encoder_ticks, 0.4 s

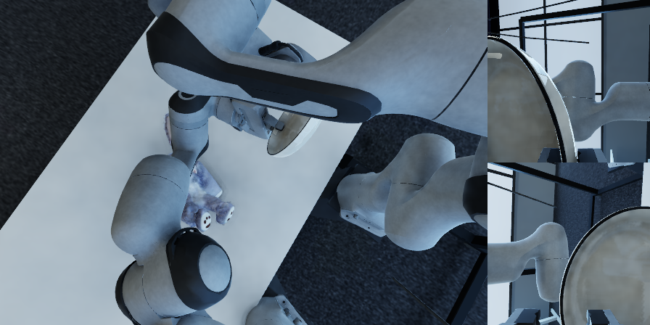R joints 22 -3 -11 -106 0 43 -44, 317 -191 426, -85 -15 -50, 49 9 -86, 30. L joints -2 56 -42 -88 -45 65 -101, 326 -187 241, -96 -17 24, -23 -4 -97, 7. Camera 283 14 918, 8 -12 -99, -78 -63 1
2294,2012,1920,837,2052,2543,1545,30,2022,2684,1573,1048,1536,2784,902,7

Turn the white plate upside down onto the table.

2292,1951,1922,762,2053,2588,1564,31,2022,2684,1573,1048,1536,2784,902,0
